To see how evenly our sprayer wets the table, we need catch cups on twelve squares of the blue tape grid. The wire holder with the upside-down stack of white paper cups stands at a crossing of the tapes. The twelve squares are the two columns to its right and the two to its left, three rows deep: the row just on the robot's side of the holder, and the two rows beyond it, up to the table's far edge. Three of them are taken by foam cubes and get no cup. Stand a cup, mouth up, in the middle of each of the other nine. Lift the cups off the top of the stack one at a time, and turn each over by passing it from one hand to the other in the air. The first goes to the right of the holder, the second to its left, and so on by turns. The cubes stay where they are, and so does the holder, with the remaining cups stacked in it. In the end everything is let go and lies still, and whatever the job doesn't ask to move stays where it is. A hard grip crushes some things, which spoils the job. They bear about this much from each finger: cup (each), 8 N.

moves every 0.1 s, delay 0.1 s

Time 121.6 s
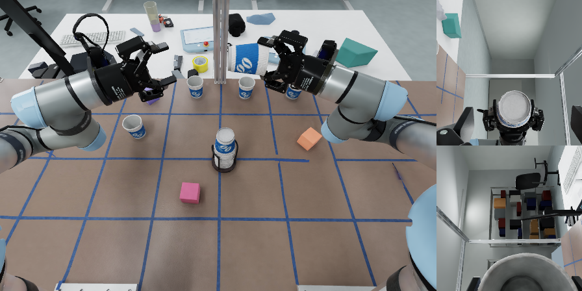C560 R523575360414500550500600500080 L477574352586500550500400500088

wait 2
R500500503
R499504509501502498500
R498509519501506496500
R497518531501510494500
R496529542501514490500
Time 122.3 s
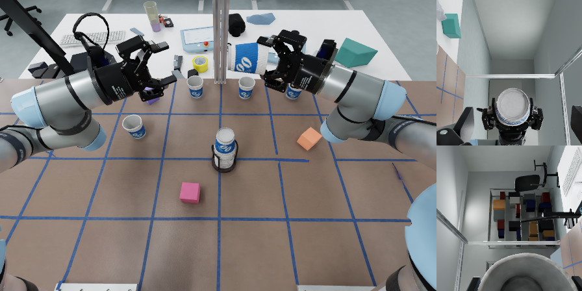C560 R523575362415501552501600500080 L477574352586500550500400500088

R496542550500517485500
R496557556499519479500
R497573557498520473500
R498590553496520466500
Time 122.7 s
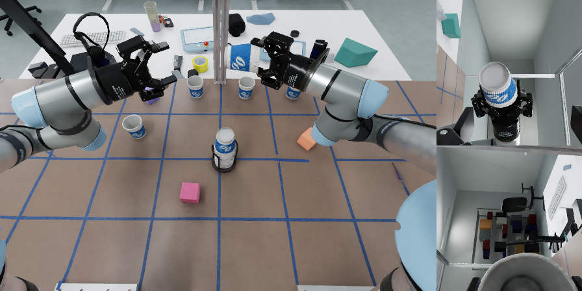C560 R523584374423510563512599500080 L477574352586500550500400500088

R501604546495518459500
R504616535493515453500
R508624521491510447500
R512628506489505443500
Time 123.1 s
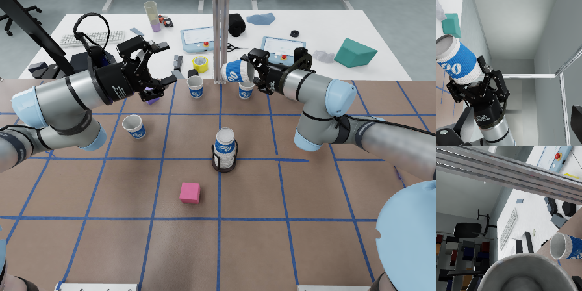C560 R523607386441534573541591491080 L477574352586500550500400500088

R516626492487500440500
R520619479485495440500
R523609470484491441500
R525595464483488444500
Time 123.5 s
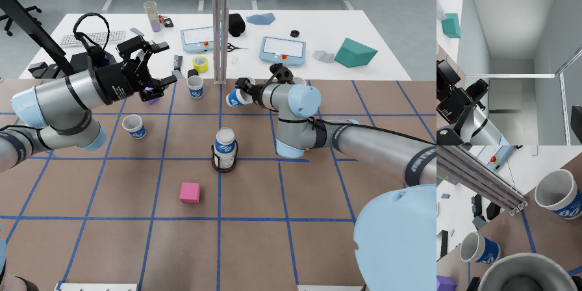C560 R526637386467564569578560481080 L477574352586500550500400500088

R525580461484486449500
R524564463485486456500
R520549468487487464500
R515534476490490474500
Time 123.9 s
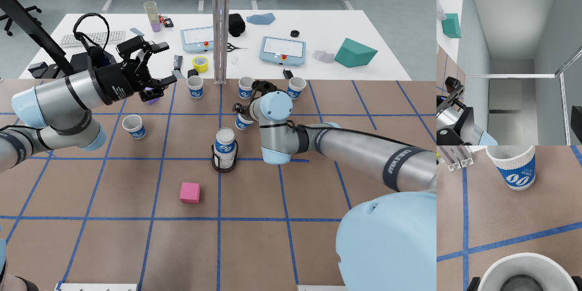C560 R532657377493582556597519485080 L477574352586500550500400500088

R510522484493493484500
R506512490496496491500
R503506495498498495500
R501503497
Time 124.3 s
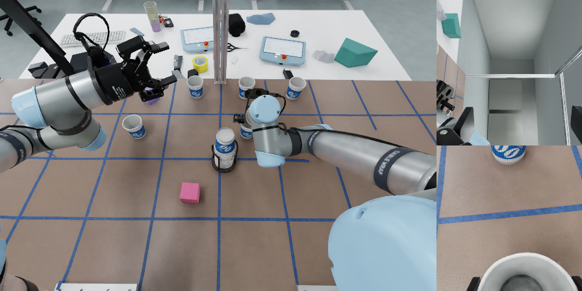C560 R535664373503586550600502491080 L477574352586500550500400500088

R500502498
R500502499
hold
hold
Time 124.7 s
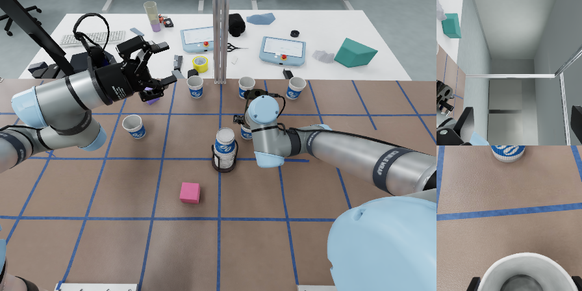C560 R535664372505587550600500491080 L477574352586500550500400500088

hold
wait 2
R500500500500500501508
R500500500500500501508
R500500500500500501508
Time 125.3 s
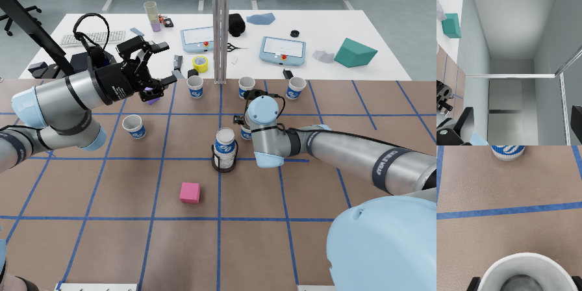C560 R535664372505587549600500491080 L477574352586500550500400500088

R501500501500500500508
hold
hold
hold
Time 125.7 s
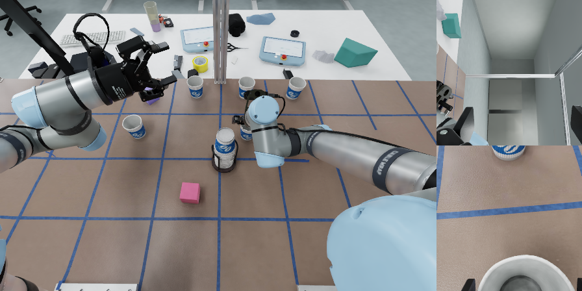C560 R535665372504587549600500491087 L477574352586500550500400500088

R500488501
R500458500
R500420497
R501385491
R501400491
R502396485
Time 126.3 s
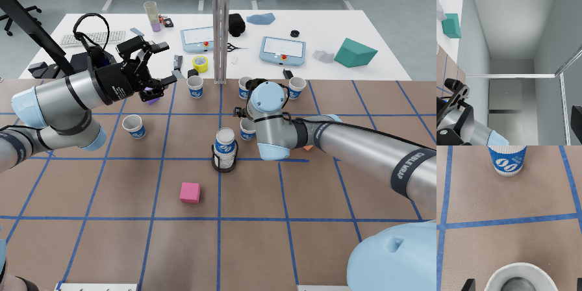C560 R535650372505587549600500491087 L477574352586500550500400500088

R503414484
R502437486
R501458490
R500477494
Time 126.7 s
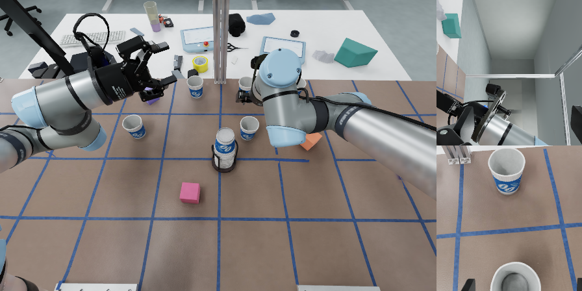C560 R536629369505587549600500491087 L477574352586500550500400500088

R500488497
R499493498
R499496499
R499497499
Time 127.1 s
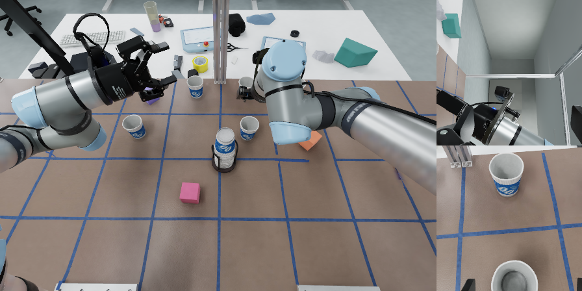C560 R536625368505587549600500491087 L477574352586500550500400500088

hold
hold
hold
hold
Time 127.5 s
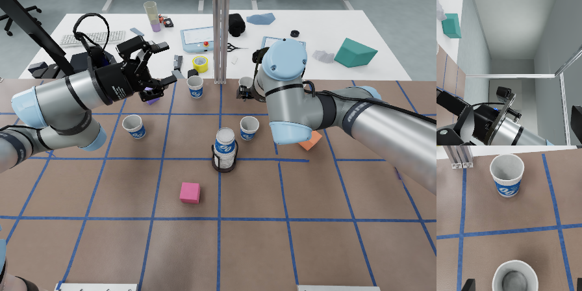C560 R536624368504587549600500491087 L477574352586500550500400500088

hold
R480498477500499500500
R440493424500496500500
R408490370500493500500
R418491381500494500500
R441494408500495500500
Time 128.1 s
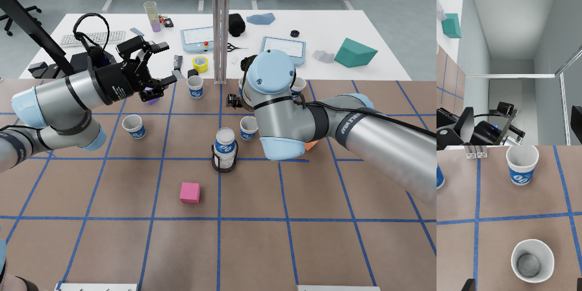C560 R524623354503587550600500494087 L477574352586500550500400500088

R455496419500496500500
R473498446
R482499462
R490500478
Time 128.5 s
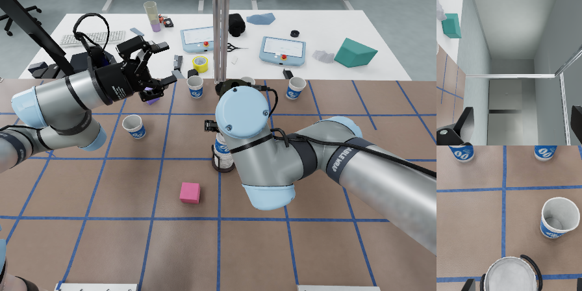C560 R510621332501587550600500498087 L477574352586500550500400500088

R495500489
R498501494
R500501498
hold
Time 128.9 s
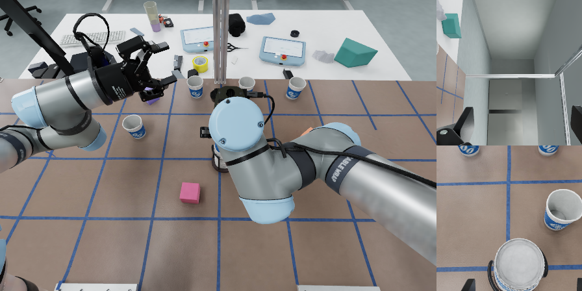C560 R508621329501587550600500498087 L477574352586500550500400500088

hold
R501500502
R501500502
hold
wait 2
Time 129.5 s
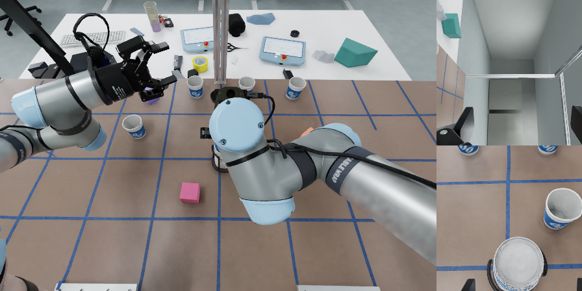C560 R509621329501587550600500498087 L477574352586500550500400500088

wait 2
R498515507
R496541519
R496555525
R497549521
R499536515
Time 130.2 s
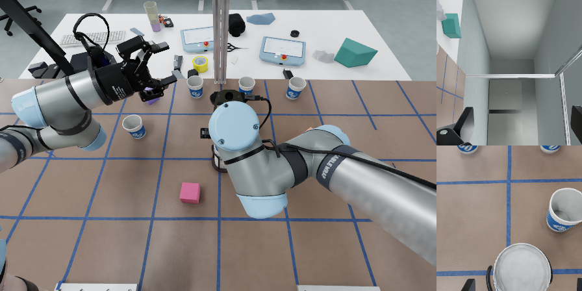C560 R508630334501587550600500498087 L477574352586500550500400500088

R500521508
R500511503
R500505501
R500503500
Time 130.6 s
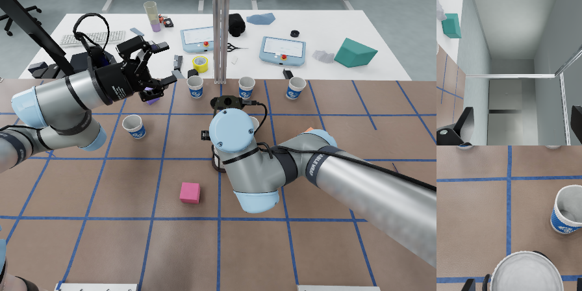C560 R508635336501587550600500498087 L477574352586500550500400500088

hold
hold
hold
hold
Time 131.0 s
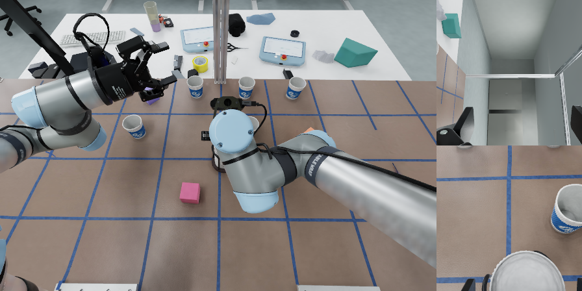C560 R508635336501587550600500498087 L477574352586500550500400500088

R500500500500500500474
R500500500500500500474
R500500500500500500474
hold
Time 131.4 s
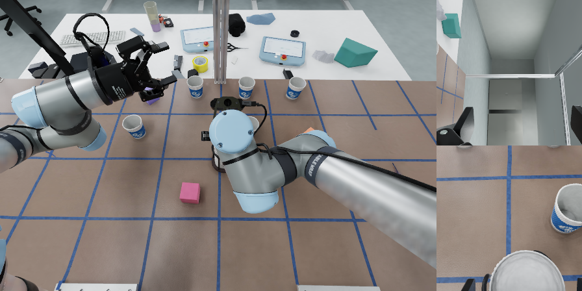C560 R508635336501587550600500498082 L477574352586500550500400500088

R500500500500500500485
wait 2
R500501500
R500502500
R500503500
R500504500
R500504500
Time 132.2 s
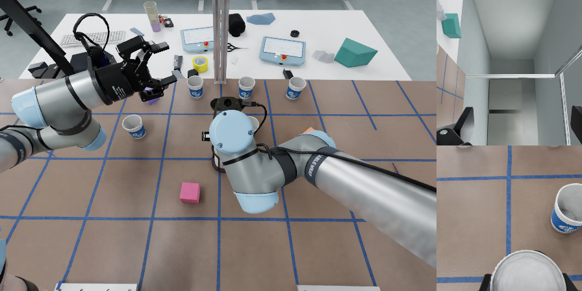C560 R508636336501587550600500498061 L477574352586500550500400500088

R500504500
R500504500
R500505500
R500504500
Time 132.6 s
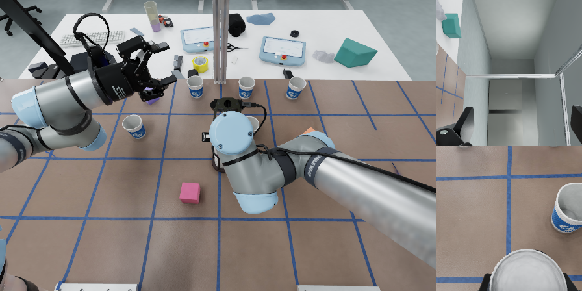C560 R508636336501587550600500498062 L477574352586500550500400500088

R500503500
R500503499
R500502499
R500502499
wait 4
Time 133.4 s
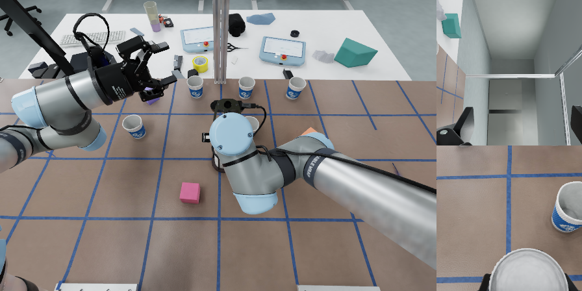C560 R508637336501587550600500498062 L477574352586500550500400500088

hold
R500486500
R500453500
R502420497
R502408496
R502424495
R502448496
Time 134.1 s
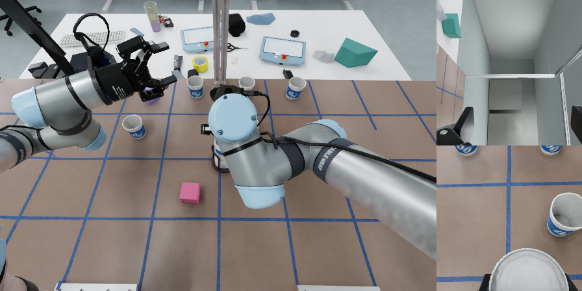C560 R508624335501587549600500498062 L477574352586500550500400500088

R501469497
R501483499
R500490499
R500493500
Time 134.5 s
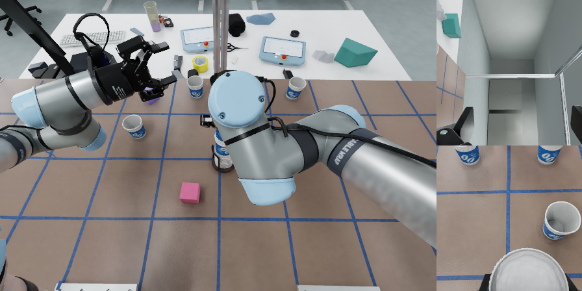C560 R508615334501587549600500498062 L477574352586500550500400500088

R500495500
R500497500
hold
hold
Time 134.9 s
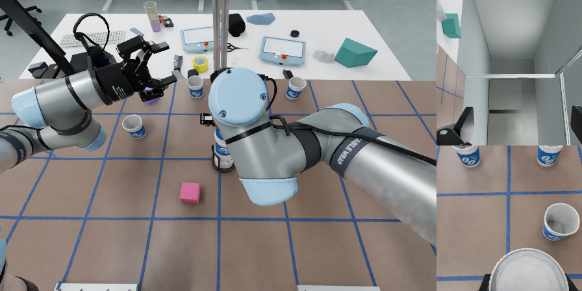C560 R508613334501587550600500498062 L477574352586500550500400500088

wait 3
R498501502500500502500
R494500508501502506500
R487498516503505513500
R480495527504508521500
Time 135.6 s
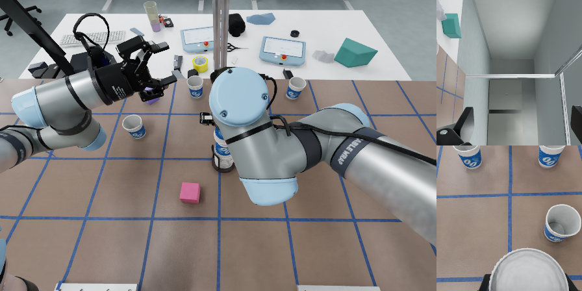C560 R508613335499586550600502498062 L477574352586500550500400500088

R473491538506511530500
R468484547507513538500
R465475554507514546500
R465466558508513551500
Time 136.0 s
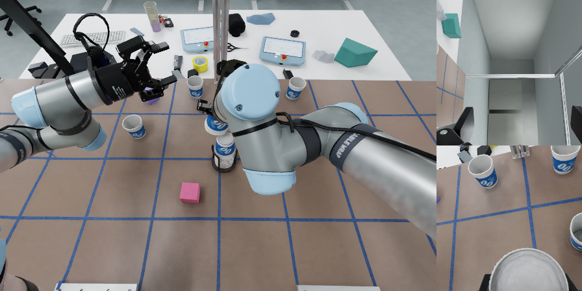C560 R501610345482580557595529489062 L477574352586500550500400500088

R467456559507511555500
R471447556507508558500
R478440549507504558500
R485436538507500557500
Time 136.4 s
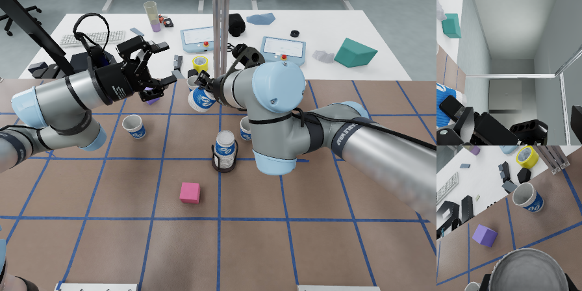C560 R494601357458564564575565485062 L477574352586500550500400500088

R493436526506496554500
R500440513505491549500
R506446501505488544500
R511455491504485538500
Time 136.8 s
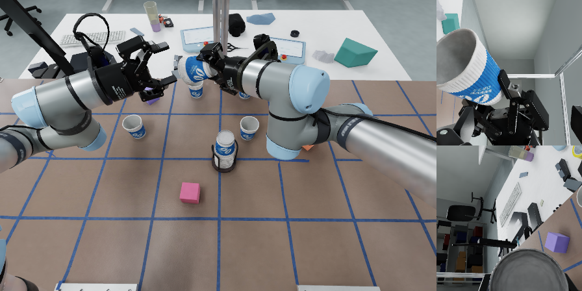C560 R491585365434534567538592491062 L477574352586500550500400500088

R514465483504484532500
R516474478503484525500
R515483476502485519500
R514490478501487514500
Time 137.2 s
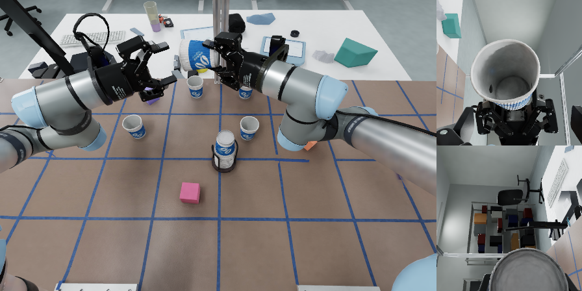C560 R494575361418507557508600499062 L477574352586500550500400500088

R510495483501490509500
R507499489500494506500
R504500494500496503500
R503501498
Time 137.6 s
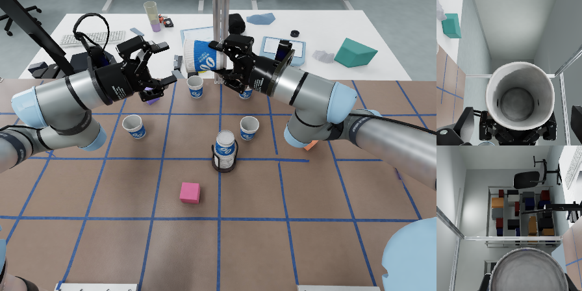C560 R496573357414501551501600500062 L477574352586500550500400500088

R502501500
hold
hold
hold
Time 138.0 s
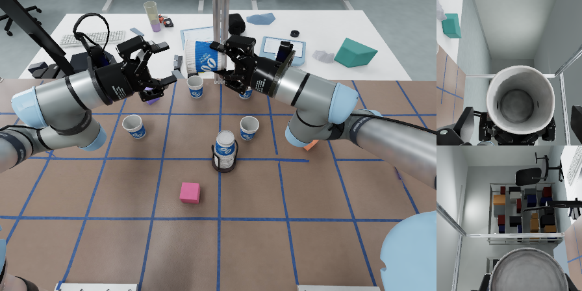C560 R497574357413500550500600500062 L477574352586500550500400500088

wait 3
L512500509
L537499524
L550499531
L545500528
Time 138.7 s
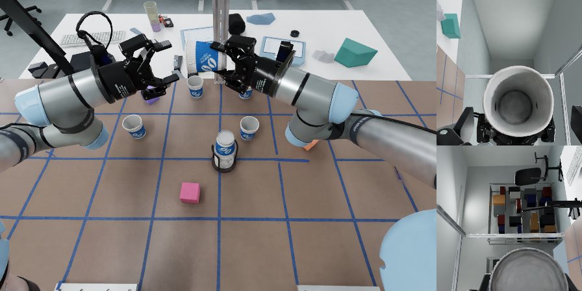C560 R497574357413500550500600500062 L480574354586500550500400500088

L533501519
L520501511
L510502506
L505502503
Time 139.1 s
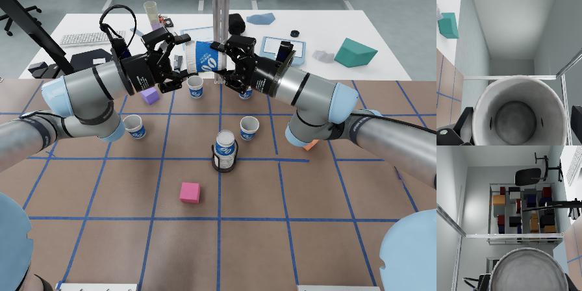C560 R497574357413500550500600500062 L489573359586500550500400500088

L502502502
L501502501
hold
hold
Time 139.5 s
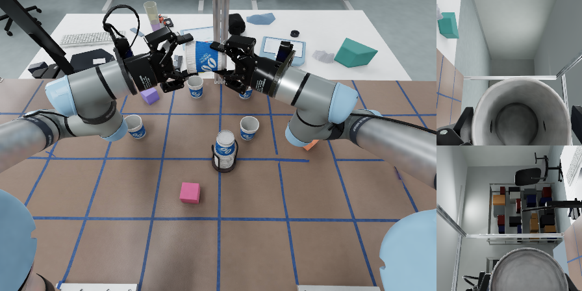C560 R497574357413500550500600500062 L490574360586500550500400500088

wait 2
L500499500500500500492
L500499500500500500492
L500499500500500500492
hold
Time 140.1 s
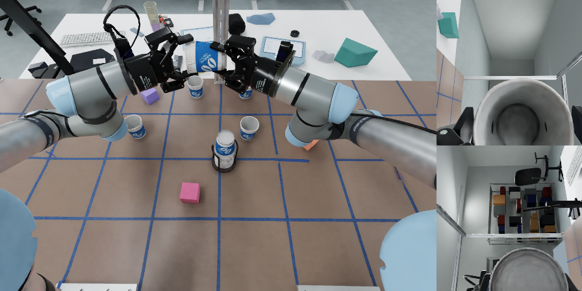C560 R497574357413500550500600500062 L490574360586500550500400500085

hold
hold
hold
R500500500500500500526
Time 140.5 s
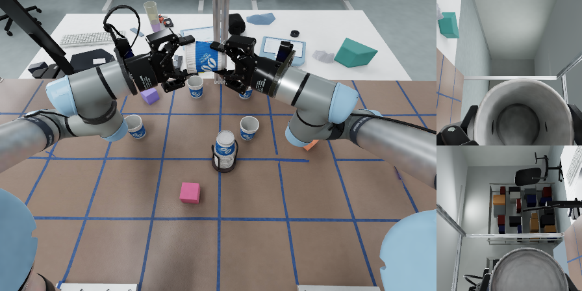C560 R497574357413500550500600500062 L490574360586500550500400500081

R500500500500500500526
R500500500500500500525
R500500500500500500526
R500500500500500500515
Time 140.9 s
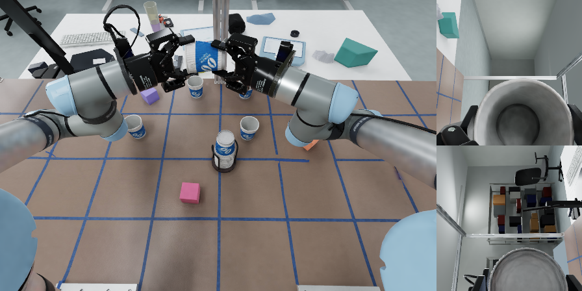C560 R497574357413500550500600500087 L490574360586500550500400500081

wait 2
R513500501
R544500501
R584500499
R617501493
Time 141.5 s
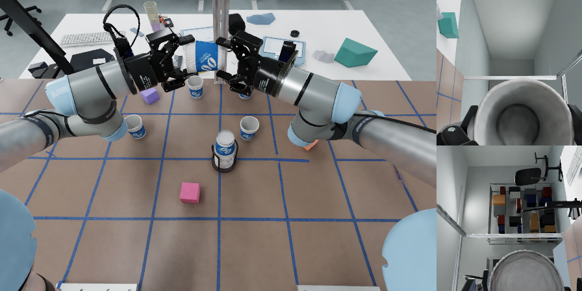C560 R500574357413500550500600500087 L490574360586500550500400500081

R600501492
R602502486
R582503485
R559502488
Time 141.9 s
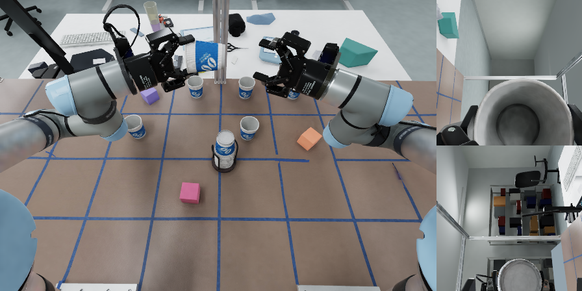C560 R525574355413500550500600500087 L490574360586500550500400500081

R538502491
R521501495
R510501497
R505500499
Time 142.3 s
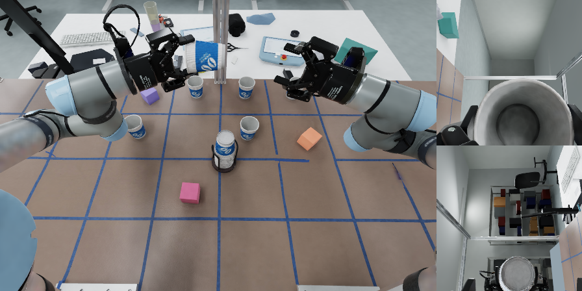C560 R537574352413500550500600500087 L490574360586500550500400500081

R502500499
hold
hold
hold
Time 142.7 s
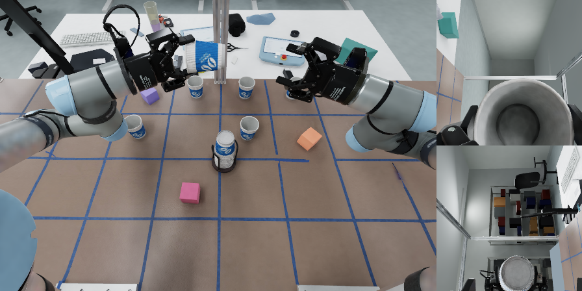C560 R538574352413500550500600500087 L490574360586500550500400500081

hold
L500502502
L500506509500497502500
L500512518500494504500
L501522530500490507500
L501534541499487511500
L500548549499484516500
L499563554498482522500
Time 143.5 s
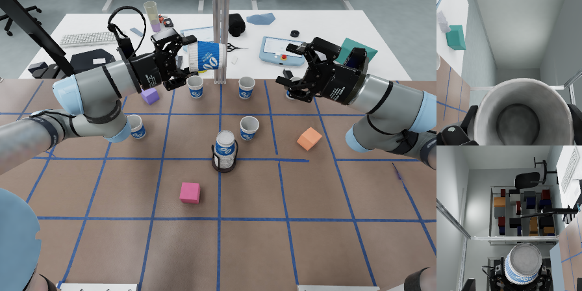C560 R537574352413500550500600500087 L490579367581505558506400500081

L497578555497481528500
L495593552495481535500
L492607544493483542500
L488617534491486548500
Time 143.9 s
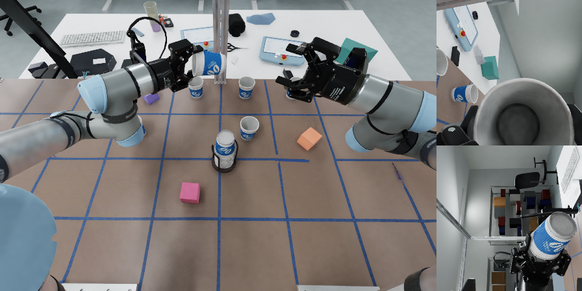C560 R537574352413500550500600500087 L490595379570521569526403504081

L485624520489491553500
L481626506487496556500
L477623493485501558500
L474616481483505558500
